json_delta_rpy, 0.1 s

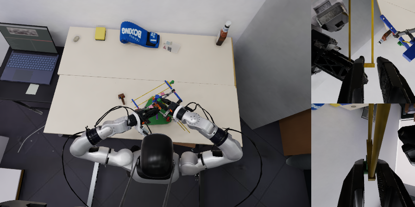R 258 1 350, 55 77 -32, -82 57 -2, 13. L 222 16 323, 51 -81 -30, 41 53 -74, 15. Camera -13 14 1079, 33 1 -94, 6 -100 1

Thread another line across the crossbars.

{"right": {"grip": 0.00}}
